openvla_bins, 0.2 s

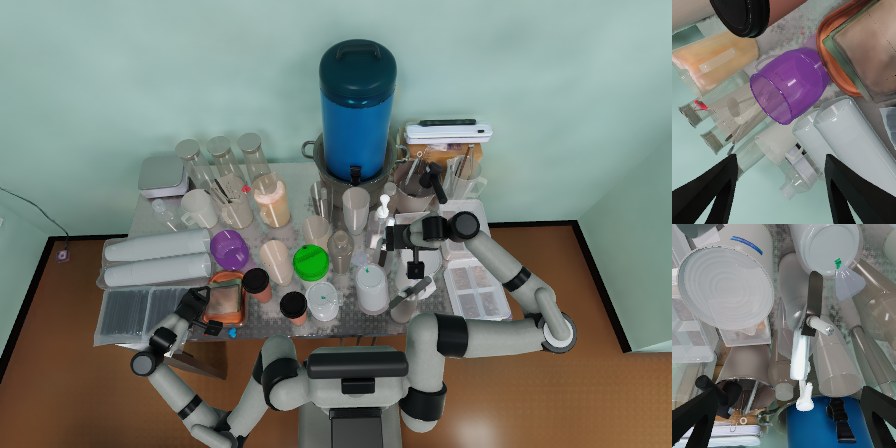R 202 50 1047, 0 19 98, -100 1 -1, 89. L -411 221 1141, 17 -35 92, -53 76 38, 55. Camera 1353, -2 -49 -87

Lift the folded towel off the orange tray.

128 128 128 128 128 128 253 122 146 143 128 137 113 158
